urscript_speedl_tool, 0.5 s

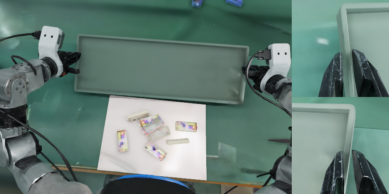R 284 547 259, -21 67 71, 98 18 11, 10. L -200 546 299, 33 67 66, 94 -19 -28, 10. Camera 637, 0 95 30, 100 0 0

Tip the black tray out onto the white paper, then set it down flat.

speedl(in_tool([-0.011, 0.003, 0.015, 0.01, -0.18, 0.05]), a=5) # right
rq_move(255) # right
speedl(in_tool([-0.011, -0.002, 0.015, -0.01, -0.18, -0.05]), a=5) # left
rq_move(255) # left
